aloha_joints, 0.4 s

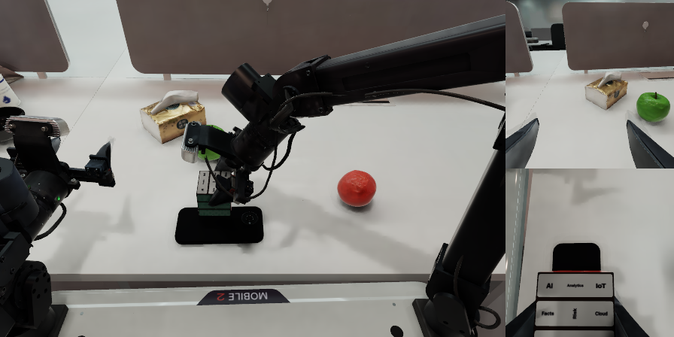R joints 54 95 67 -33 -20 -33, 201 48 92, -1 56 -83, 100 0 -1, 57. L joints -6 2 0 0 0 2, 249 279 152, 99 -11 -4, -11 -99 -2, 88. Camera -199 1 512, 73 -3 -68, -3 -100 2
[-0.113, 0.026, 0.003, 0.008, -0.009, 0.036, 1.00, 0.944, 1.654, 1.176, -0.576, -0.343, -0.578, 0.65]

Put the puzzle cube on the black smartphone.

[-0.113, 0.026, 0.003, 0.008, -0.009, 0.036, 1.00, 0.982, 1.710, 1.075, -0.414, -0.325, -0.540, 0.51]
